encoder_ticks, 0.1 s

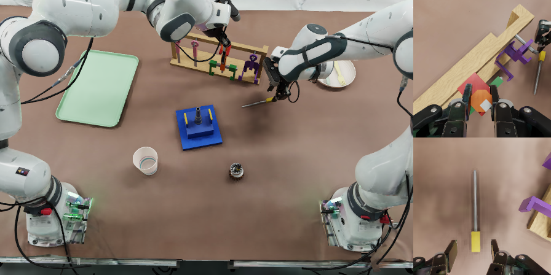R joints -3 21 26 -134 8 154 -92, 461 -281 48, -8 21 -97, 96 29 -2, 48. L joints -17 39 -37 -90 28 152 -2, 561 -71 242, 28 -44 -86, -86 -52 -1, 22. Camera -262 6 1100, 44 -1 -90, 1 -100 2
2010,2291,2343,528,2143,3802,1003,48,1859,2486,1630,1026,2361,3773,2030,22

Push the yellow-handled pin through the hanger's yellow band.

2026,2326,2329,539,2124,3822,1024,48,1856,2493,1637,1021,2369,3787,2025,0
